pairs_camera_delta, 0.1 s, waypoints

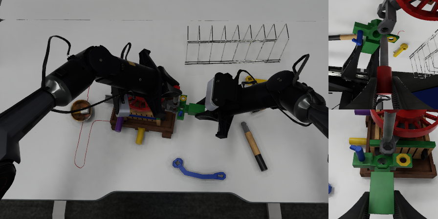R 95 2 801, -69 18 70, 16 -90 40, 24. L 22 -47 729, 71 15 69, -21 -89 41, 16. Camera 853, -1 -42 -91

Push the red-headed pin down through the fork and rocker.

R: position x=-10 y=-6 z=+6 rotation rx=-0.1 ry=+0.7 rz=+0.4 grip=-24 | L: position x=+0 y=+0 z=+1 rotation rx=-0.1 ry=+0.4 rz=+0.2 grip=-16
